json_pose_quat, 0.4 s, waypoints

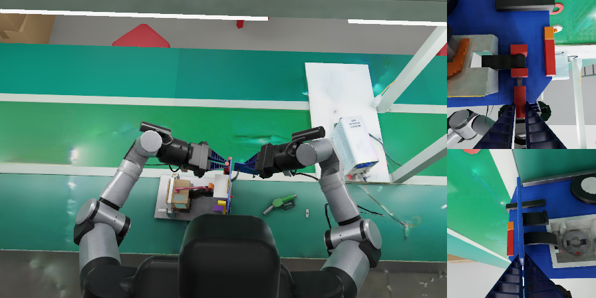R 440 -94 184, 11 63 -77, -98 18 0, 4. L 431 -20 206, -4 -87 -49, 100 -4 0, 14. Camera 30 -11 1227, 41 0 -91, 3 -100 1
{"right": {"position": [0.440, -0.094, 0.184], "rotation": [0.259, -0.602, 0.724, 0.217], "gripper": 0.004}, "left": {"position": [0.431, -0.020, 0.206], "rotation": [0.350, 0.624, 0.596, -0.363], "gripper": 0.014}}

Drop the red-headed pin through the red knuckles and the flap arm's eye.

{"right": {"rotation": [0.259, -0.601, 0.724, 0.217], "gripper": 0.001}, "left": {"position": [0.431, -0.018, 0.201], "rotation": [0.349, 0.623, 0.597, -0.364], "gripper": 0.000}}
